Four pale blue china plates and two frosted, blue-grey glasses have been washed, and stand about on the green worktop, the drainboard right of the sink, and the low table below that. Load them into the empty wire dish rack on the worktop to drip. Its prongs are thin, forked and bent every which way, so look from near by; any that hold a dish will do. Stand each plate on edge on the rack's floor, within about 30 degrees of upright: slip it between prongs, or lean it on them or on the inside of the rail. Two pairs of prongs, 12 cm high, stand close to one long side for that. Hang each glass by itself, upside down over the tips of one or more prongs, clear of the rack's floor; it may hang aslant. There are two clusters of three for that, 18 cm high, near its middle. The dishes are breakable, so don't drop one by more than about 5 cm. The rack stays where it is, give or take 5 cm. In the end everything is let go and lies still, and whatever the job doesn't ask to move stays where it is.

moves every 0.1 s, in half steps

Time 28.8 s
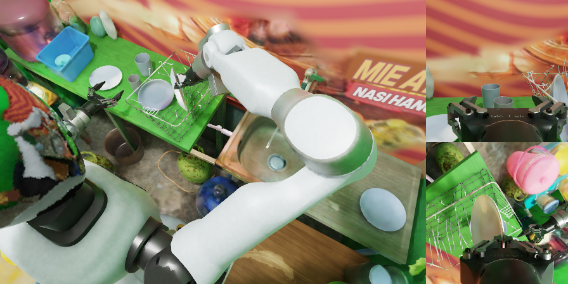C562 R456660386444578526425464445005e537576287 L389697427549506587587500451102e346698271

R412504506494478519495e488536561
R450502505496488512495e493524536
R481500504499496506495e497510514
R494498502
hold
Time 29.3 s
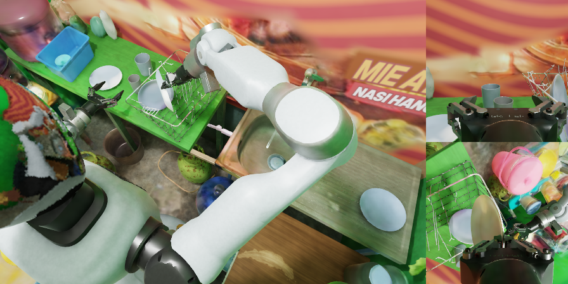C562 R448660386436575520432458440005e536580294 L389697427549506587587500451102e346698271

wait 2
R498510501
R498522501
R499532498e480484509
R498530497e472476509
R499530496
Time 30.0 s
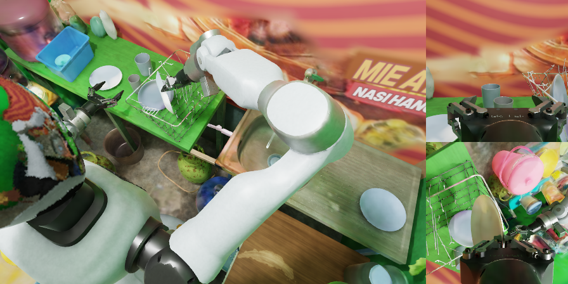C562 R447665387436574520432458440005e533578296 L389697427549506587587500451102e346698271

R501530497
R499534496
R499530496e488496511
R499530496e485494510
R501530497
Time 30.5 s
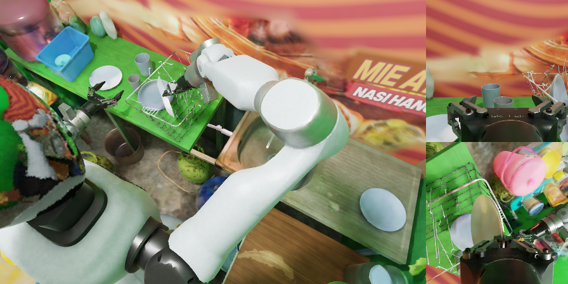C562 R447672387436574521432458440005e532579298 L389697427549506587587500451102e346698271

R501534497
R499530496
R499530496
R501530497
R501536494
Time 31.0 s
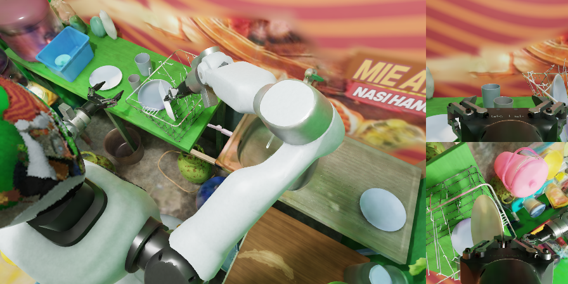C562 R447679387436574521432458440005e532582300 L389697427549506587587500451102e346698271

R499530496
R499530496
R501532497
R501534497
R501528497
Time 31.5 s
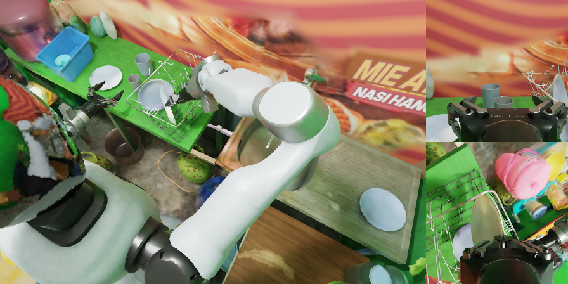C562 R447686387436574520432458440005e533585303 L389697427549506587587500451102e346698271

R499528498e510526508
R499532498e511528509
R498530497499500498495
R500518500
R496520498501500497495
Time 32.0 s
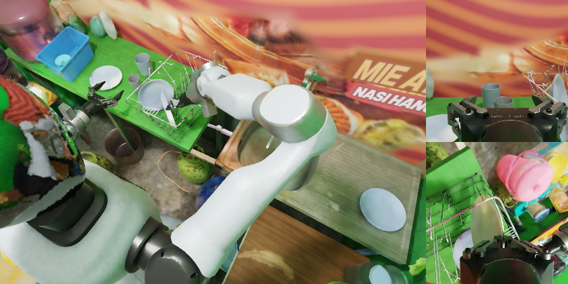C562 R447692387437575520431459440005e534589305 L389697427549506587587500451102e346698271

R496528498501500494495e507522507
R496526493e511524505
R487518492502500496495
R488518493504500492495
R482520488503498491495
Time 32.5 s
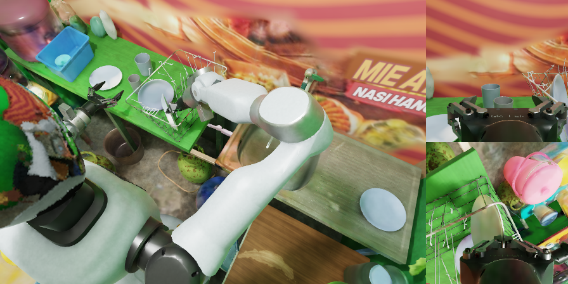C562 R445697386442578523429465439005e534592306 L389697427549506587587500451102e346698271

R480520489504498488495
R487510492503498493517e501508504
R493502493499498498517e507512500
R501502497498500501515
R502504499500502500505
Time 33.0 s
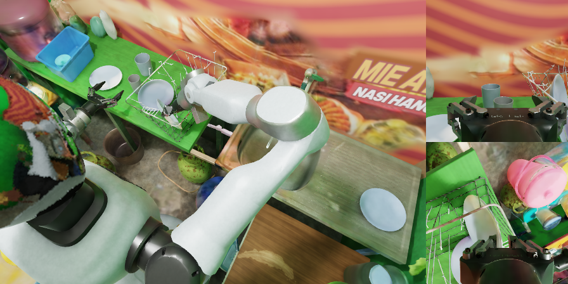C562 R443699385445580523428468438021e533593307 L389697427549506587587500451102e346698271

R504504499
R502504496
R501504497
R512486492
R521470488
R526452492
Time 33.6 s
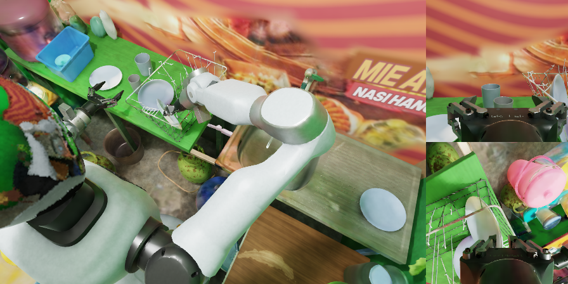C562 R446696384445580523428468439021e535590304 L389697427549506587587500451102e346698271

R523444491
R522422493501502497500
R523406491
R531398489503508493500
R544406482502516489500e480414429
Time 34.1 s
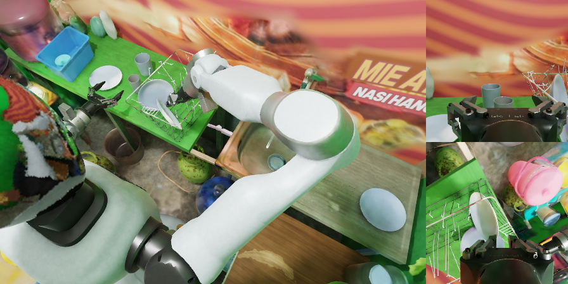C562 R453675381448582525424470443021e536579292 L389697427549506587587500451102e346698271

R557416473503516486500e472408420
R573432465500516483500
R550462478500510490500
R515486494e491480480
R501502497e489490498
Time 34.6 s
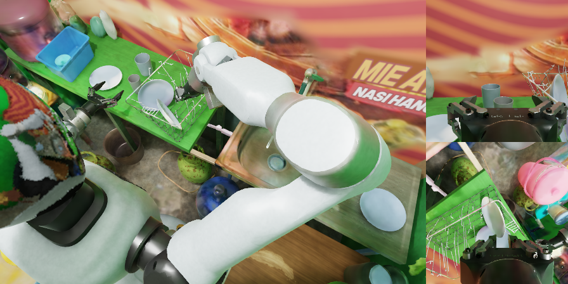C562 R462664376457585529417476449021e533566279 L389697427549506587587500451102e346698271

hold
hold
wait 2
R513508505499504498500e501502502
R550528520500512493500e506508505
R600556536501522487500e515520512
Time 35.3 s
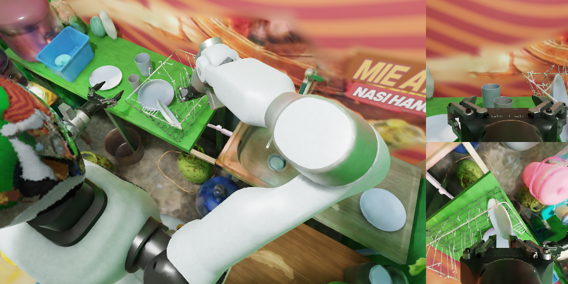C562 R469668378462587532414480453021e533567280 L389697427549506587587500451102e346698271

R651584545499534481500e525532515
R700610538496542473500e531542517
R739632517492548467500e533550521
R772648484487552460500e536556521
R794652445485552452500e538562520
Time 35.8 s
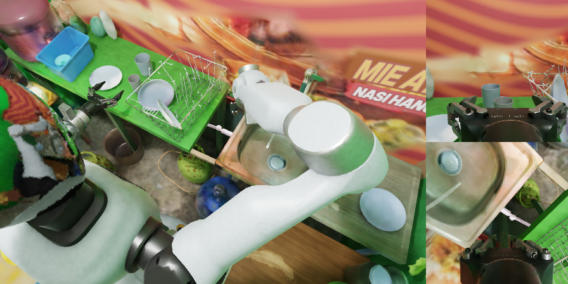C562 R525699383504594534401508491021e540577284 L389697427549506587587500451102e346698271

R680592455490530471500e524540510
R681588428486530469500e523542509
R746596386481538450500e528554513
R681580396482530466500e523544506
R665562383482526466500e522544504
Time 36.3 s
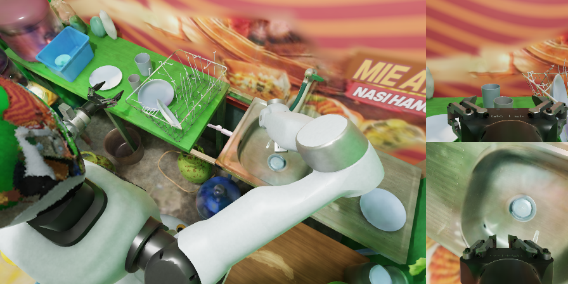C562 R574721362542589515410540514021e546589287 L389697427549506587587500451102e346698271

R709548348476528451500e523552506
R650546369478522467500e518542502
R628524372480518467500e516540502
R650502354476518454500e517546503
R658504316469522451500e522556500
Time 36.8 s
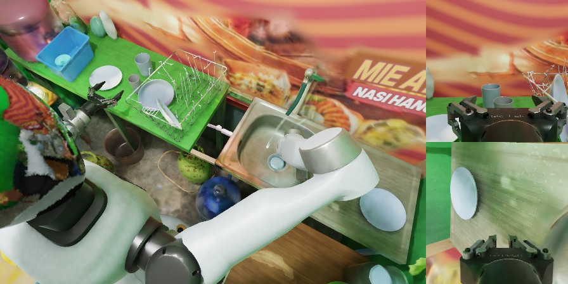C562 R616727325573567488435574517021e551599288 L389697427549506587587500451102e346698271

R617492352474516462500e516546499
R582484396481510472500e511532498
R548486439488504482500e506518498
R519494475496502493500e503508498
R505498494
